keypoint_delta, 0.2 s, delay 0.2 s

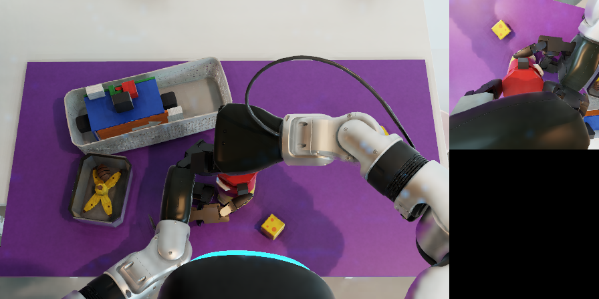R 6 740 272, -4 100 0, -98 -4 -19, 55, tips -32 50 137, -33 114 128, -56 41 57. L 8 783 272, 94 13 31, -31 2 95, 54, tips 7 52 133, 7 116 137, 44 42 57. Camera 855, -1 93 37, 100 1 0

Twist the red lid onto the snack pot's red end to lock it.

R495506499458499488544503505i500500500 L500500500514499459486501541m500500500
